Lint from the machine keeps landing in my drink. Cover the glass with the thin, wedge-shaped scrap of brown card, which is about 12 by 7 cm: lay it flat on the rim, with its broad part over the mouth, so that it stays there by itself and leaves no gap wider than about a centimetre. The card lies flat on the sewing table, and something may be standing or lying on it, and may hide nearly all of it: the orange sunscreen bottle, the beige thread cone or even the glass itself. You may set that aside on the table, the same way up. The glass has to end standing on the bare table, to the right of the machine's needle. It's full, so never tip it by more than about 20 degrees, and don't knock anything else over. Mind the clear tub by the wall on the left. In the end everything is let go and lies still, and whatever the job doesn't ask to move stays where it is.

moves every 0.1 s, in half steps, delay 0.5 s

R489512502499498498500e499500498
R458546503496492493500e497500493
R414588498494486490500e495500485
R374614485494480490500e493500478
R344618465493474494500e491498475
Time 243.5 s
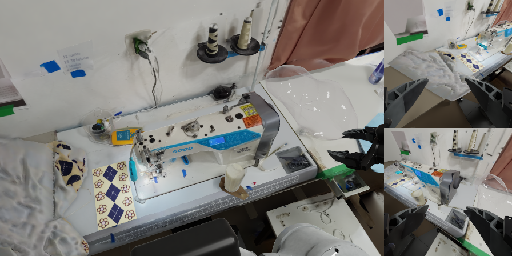C553 R605657352440555558569500572079e614642245 L363659275516558580598502479079e416644183

R327604449496474501500e491498475
R333578440498478508500e491498475
R359550442498482510500e492496480
R409526458498490508500e494498488
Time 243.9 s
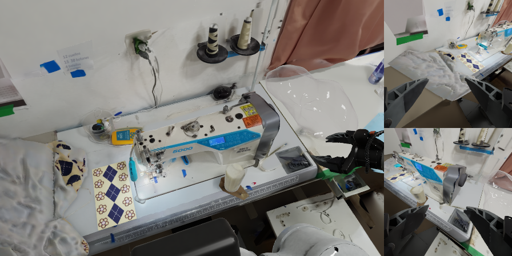C553 R590671353440560553564497577079e613642243 L363659275516558580598502479079e416644183

R461510481499496504500e497498493
R491504494
hold
hold
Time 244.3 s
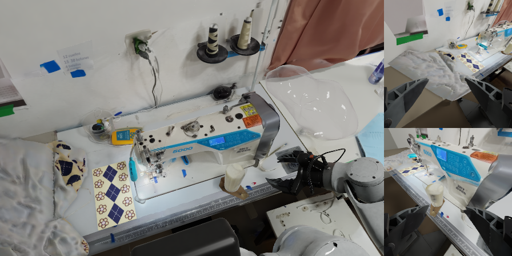C553 R562687345432559543553498585079e612642239 L363659275516558580598502479079e416644183

hold
hold
hold
R489506504
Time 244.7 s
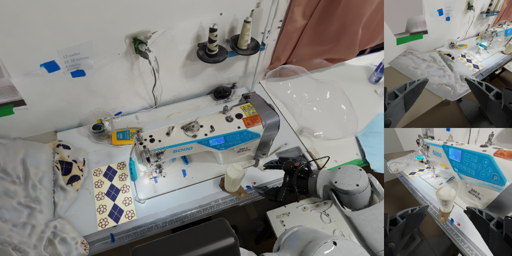C553 R554689341429558541550500587079e612642238 L363659275516558580598502479079e416644183

R482512508
R475516509
R477516509
R477516509
R482512508
R484512508
R483516512
R480518514
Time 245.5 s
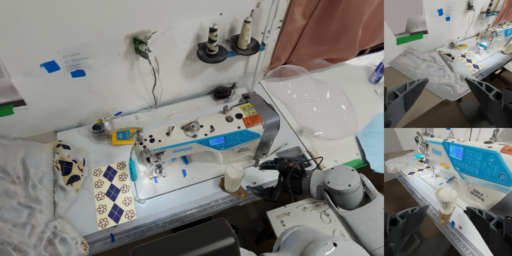C553 R550692343429558541550500586079e612642240 L363659275516558580598502479079e416644183

R480518514
R480516514
R485514511
R488514509
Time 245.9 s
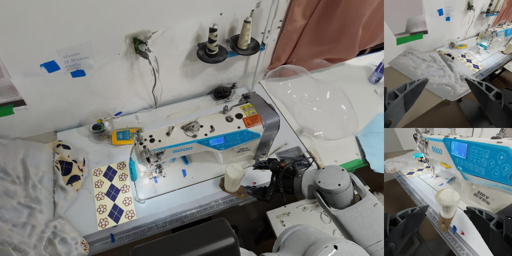C553 R545695344429557541550500587079e613644244 L363659275516558580598502479079e416644183

R487514511
R487512511
R489512510
R490512508
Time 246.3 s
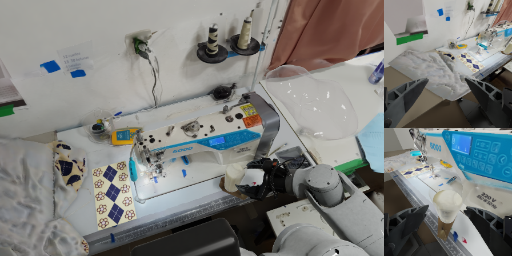C553 R542697347429557541550500587079e613646247 L363659275516558580598502479079e416644183

R490510508
R492508508
R494508509
R496508507
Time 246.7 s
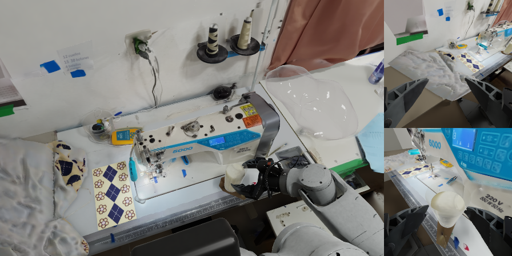C553 R538700348429557541550500587079e613647251 L363659275516558580598502479079e416644183

R497508505
R497506505
R499504506
R501502504500500500471
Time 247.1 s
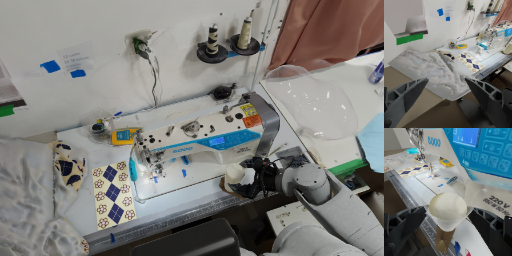C553 R536702350429557541550500587079e613648253 L363659275516558580598502479079e416644183

R501502502500500500471
R502502500500500500484
R502502500500500500485
R502502500500500500485
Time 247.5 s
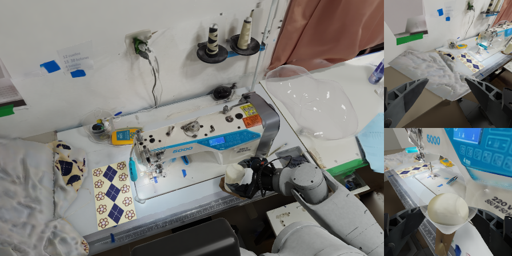C553 R535703350429557541550500587079e613649254 L363659275516558580598502479079e416644183

R502502500500500500485
R502490500
R502476500
R500472502
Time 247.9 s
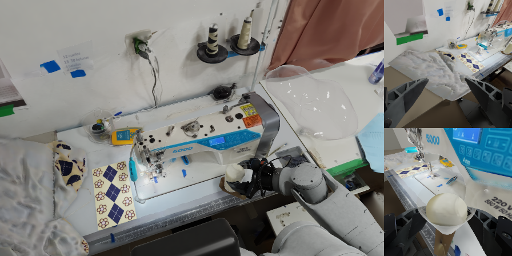C553 R535703350429557541550500587066e613649254 L363659275516558580598502479079e416644183

R495478503
R496488501
R496492501
R496490501
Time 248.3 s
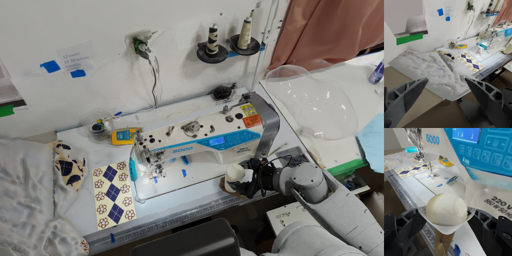C553 R536702350429558541550500587066e613649254 L363659275516558580598502479079e416644183

R496490501
R496492501
R498494501
R498496501
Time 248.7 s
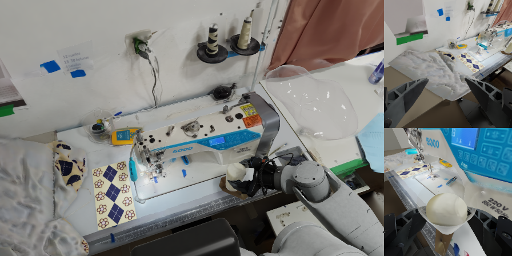C553 R536700350429558541550500587066e613648254 L363659275516558580598502479079e416644183

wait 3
R489498495500498500490
R478500491500494500490
R472502489500492500490
R472502489500492498490
R472502489500492498490
R472502489500492500490
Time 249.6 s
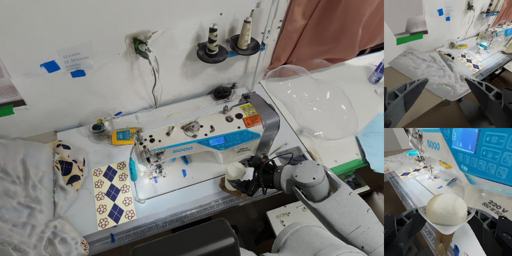C553 R535699350429557541550500587066e613648254 L363659275516558580598502479079e416644183

R474502490500492500490
R472502489500492500490
R472502489500492500490
R472502489499492498490
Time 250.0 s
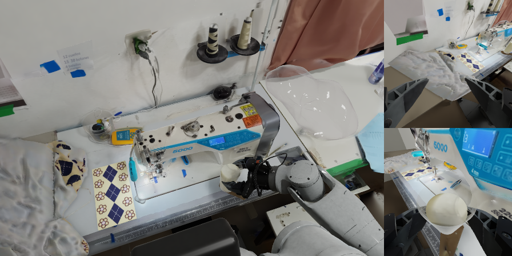C553 R529699348427557537545500589066e614649256 L363659275516558580598502479079e416644183

R472502489499492498490
R472500489500492500490
R472502489500492500490
R474502490500492498490
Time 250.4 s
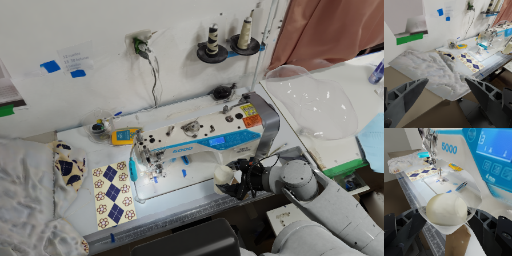C553 R524699346425557533540500591066e614649259 L363659275516558580598502479079e416644183

R474502490500492498490
R472502489500492500490
R472502489500492500490
R474502490500492498490
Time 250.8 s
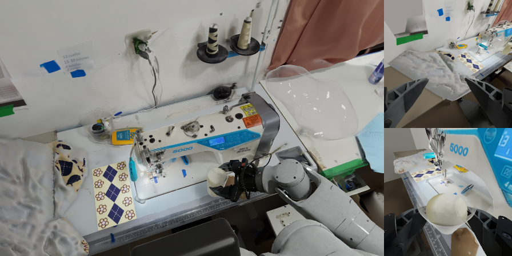C553 R518699344423557529536501593066e614650263 L363659275516558580598502479079e416644183

R476502490500494498490
R476502490500494500490
R479502491500494500490
R483502494500494498490
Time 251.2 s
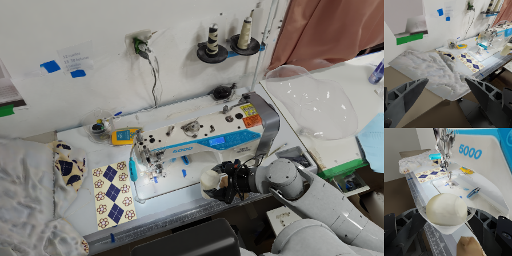C553 R513699342422557525530501595066e613650267 L363659275516558580598502479079e416644183

R485506494
R487508495500496500490
R489510495
R491510496500498500490
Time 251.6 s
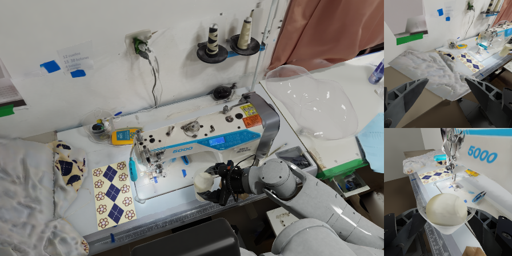C553 R507699340420557521525500597066e612652270 L363659275516558580598502479079e416644183

R491508496500498500490
R492508498500498500490
R492508498499498498490
R492508498
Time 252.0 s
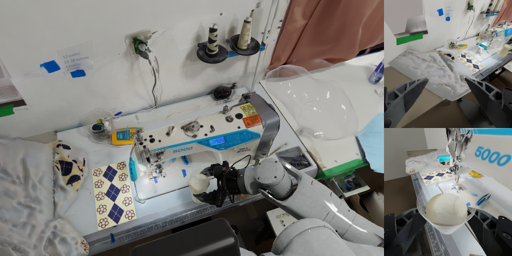C553 R504700339420557519523500597066e612653272 L363659275516558580598502479079e416644183

R492506498500498500490
R494508499
R495508497500498500490
R495508497
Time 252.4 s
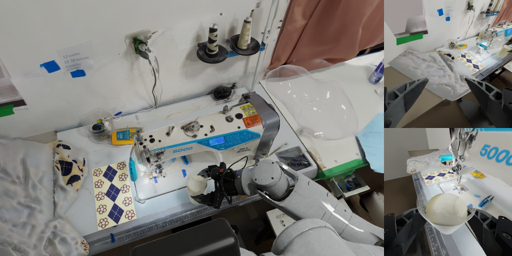C553 R503701338420557517521500598066e611654273 L363659275516558580598502479079e416644183

R495508497498498500490
R494508499
R494508499500498500490
R495508497
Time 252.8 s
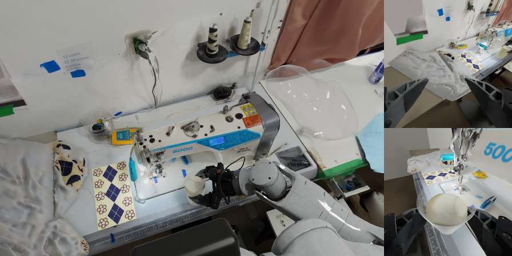C553 R501702338420557516520500598066e610655274 L363659275516558580598502479079e416644183

R495506497
R496506499
R500504500
R502504500
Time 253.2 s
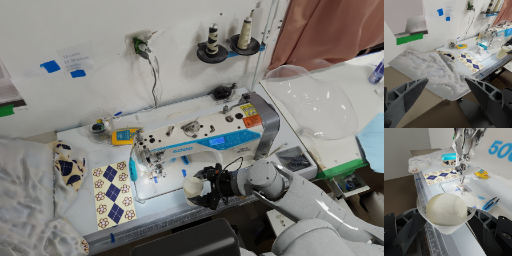C553 R500703337419557515518500598066e609656275 L363659275516558580598502479079e416644183

R502504500
R502504500
R502504500
hold
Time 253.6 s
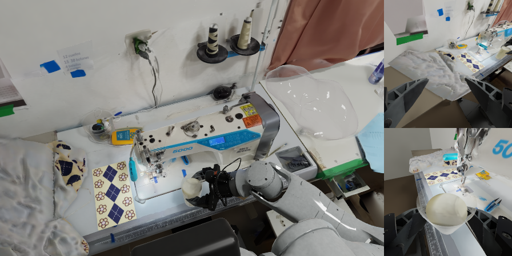C553 R498703337419557514517500598066e609657275 L363659275516558580598502479079e416644183

hold
R500502500498498500514
R500502500500498500514
R500502500500500498511
R502504499
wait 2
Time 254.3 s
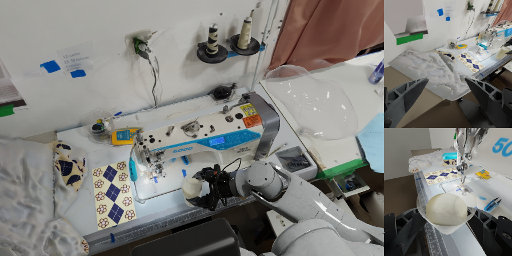C553 R499703337419557514518500598067e609657275 L363659275516558580598502479079e416644183

hold
R511494498
R519486496
R525482498
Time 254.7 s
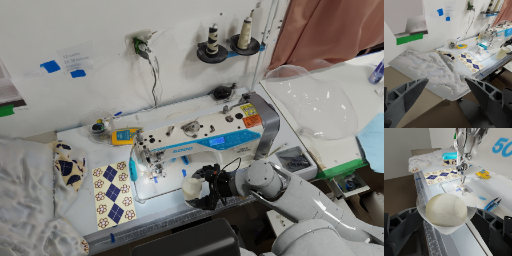C553 R499703337419557515518500598079e609656275 L363659275516558580598502479079e416644183

R526484496
R526484496
R526482496
R526482496
R526484496
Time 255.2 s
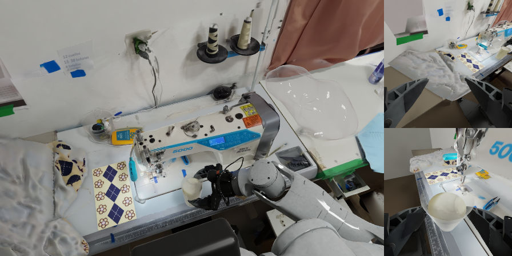C553 R501702336419557514517500598079e610654274 L363659275516558580598502479079e416644183

R517490498
R517490498
R519484496
R523482497
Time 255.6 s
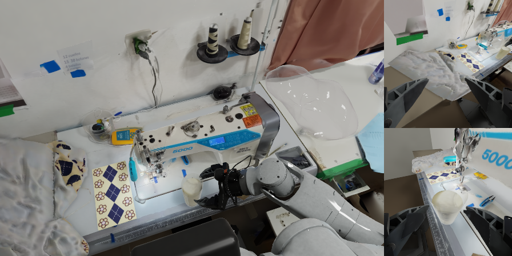C553 R507698335419557514517500599079e614650271 L363659275516558580598502479079e416644183

R523482497
R525482498
R525482498
R525482498
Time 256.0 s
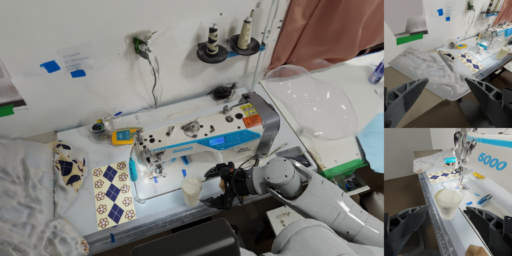C553 R510695334419558514517500599079e615647268 L363659275516558580598502479079e416644183

R523482497
R515488499
R506494501
hold
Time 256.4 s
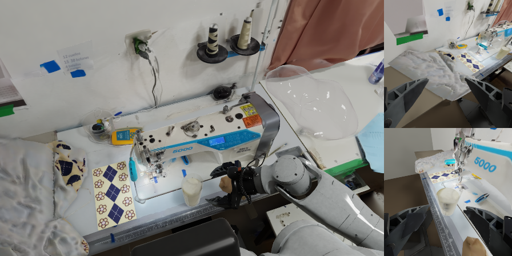C553 R515692334420558514517500599079e616645265 L363659275516558580598502479079e416644183

hold
hold
R502502500502498499500e500498500
R509512506508496492500e506490510
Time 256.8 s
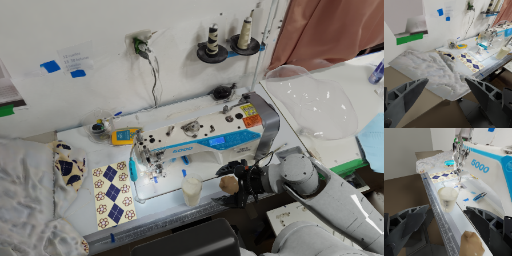C553 R518690333420558514517500599079e616644261 L363659275516558580598502479079e416644183

R519524515514490483500e511478523
R528536521522482474500e514466536
R535544527530476468500e516454547
R538548530533470463500e515446557
R540546532538462460500e511440568
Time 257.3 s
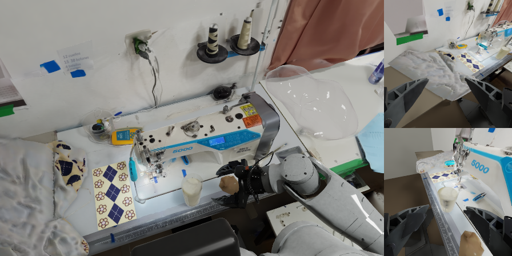C553 R519690333420558514516498599079e617643262 L363659275516558580598502479079e416644183

R537544535541452458500e505434577
R533542534541444456500e496432585
R529538534539436456500e485432589
R520536527537430457500e477432591
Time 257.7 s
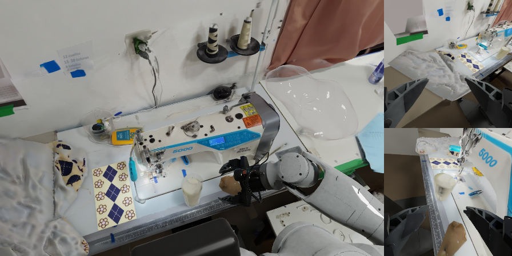C553 R524697338430570516500477597079e619636269 L363659275516558580598502479079e416644183

R514534526534426459500e466434593
R507536516530422460500e454440592
R507532516526420461500e447444586
R502530511521422464500e440452580
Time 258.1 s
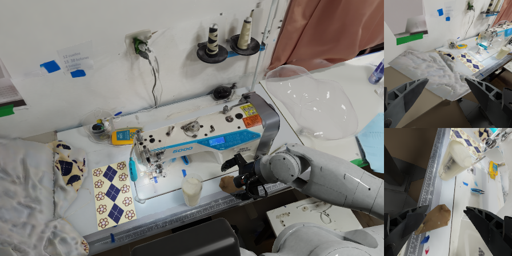C553 R532706346450585517449455573079e619621287 L363659275516558580598502479079e416644183

R501530506516426465500e436460573
R501530502512430466500e435468565
R501526502509436469500e438474555
R501520504508446475500e444480546
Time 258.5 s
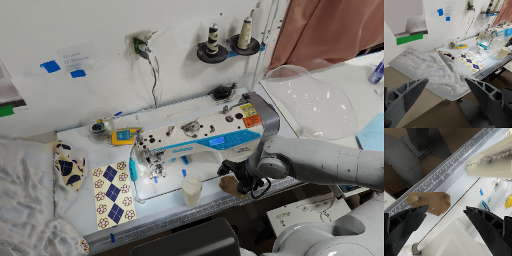C553 R534712350465592515412462528079e612611303 L363659275516558580598502479079e416644183

R501516504507458479500e453484534
R503514503504470484500e463490526
R501508502502482490500e478494515
R501504502501492496500e490498506
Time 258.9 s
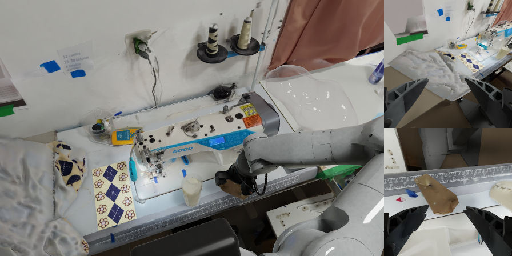C553 R534718351482598512405485474079e600603317 L363659275516558580598502479079e416644183

hold
hold
hold
hold
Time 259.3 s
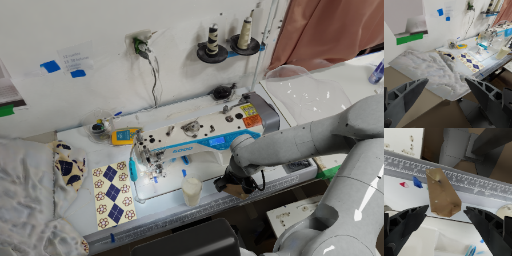C553 R534721352491599512415499448079e592600323 L363659275516558580598502479079e416644183

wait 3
R502504500
R502506500
R500508500
R500508500
R500508500
R500508502
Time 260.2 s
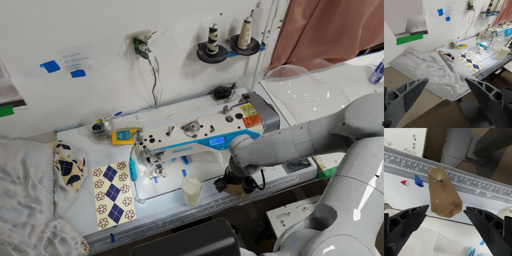C553 R534721352492599512416500446079e591600324 L363659275516558580598502479079e416644183

R500508502
R498506501
R500504500
R500500500
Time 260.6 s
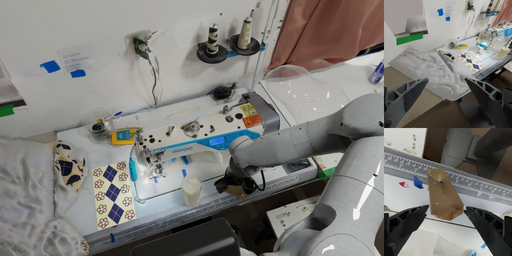C553 R535723352492599512416500446079e590600324 L363659275516558580598502479079e416644183

R500500500
R500490500
R498490500
R498494500
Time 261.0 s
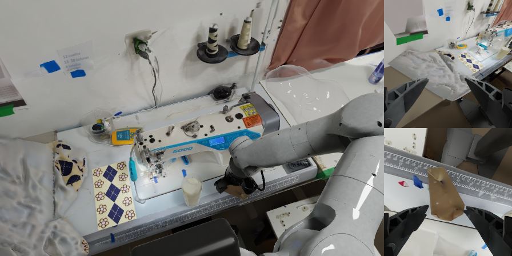C553 R535723352492599512416500446079e590601325 L363659275516558580598502479079e416644183

hold
hold
hold
R498500500
